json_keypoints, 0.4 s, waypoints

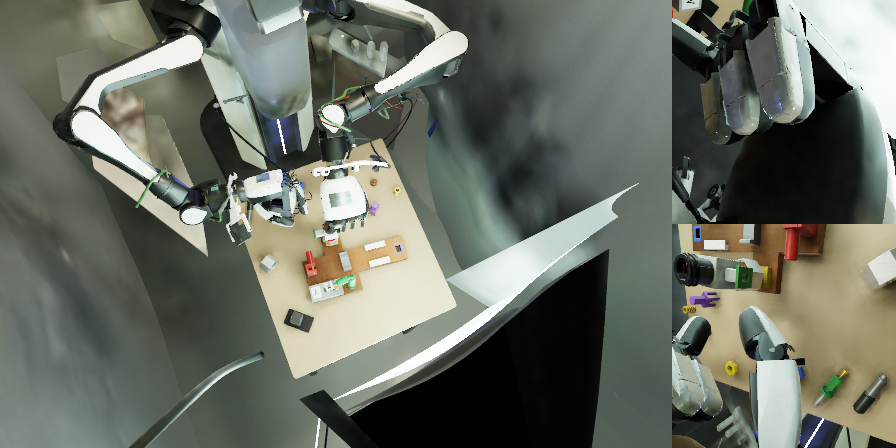R 360 -69 146, 11 50 -86, 11 -86 -49, 24, tips 43 99 65, 46 48 71, 22 75 5, 35 74 -9, 46 75 -28. L 394 24 164, -8 -46 -89, 98 -19 2, 14, tips 39 -93 70, 39 -52 72, 22 -73 14, 36 -74 -2, 51 -73 -16. Camera 766 -135 1452, -26 10 -96, 37 93 0
{"right": {"points": [347.2, -129.0, 249.2, 358.2, -49.7, 157.1, 362.8, -87.9, 135.4], "thumb": [43.4, 98.5, 65.4], "index": [45.6, 48.2, 71.2], "middle": [21.8, 74.6, 5.2], "ring": [35.1, 74.4, -8.8], "little": [46.2, 74.6, -28.1]}, "left": {"points": [403.4, 78.9, 269.8, 411.1, 20.5, 163.9, 377.5, 27.1, 163.3], "thumb": [39.5, -93.4, 70.2], "index": [38.9, -51.9, 72.0], "middle": [22.0, -73.2, 13.8], "ring": [35.5, -74.0, -1.8], "little": [50.5, -73.1, -16.0]}}

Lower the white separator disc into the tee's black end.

{"right": {"points": [347.4, -129.2, 249.0, 358.0, -47.3, 158.4, 363.3, -90.8, 133.6], "thumb": [43.5, 97.9, 65.2], "index": [45.5, 49.1, 70.9]}, "left": {"points": [413.3, 61.7, 275.4, 415.7, 2.1, 170.5, 392.0, 7.0, 170.0], "thumb": [39.5, -94.0, 70.4]}}
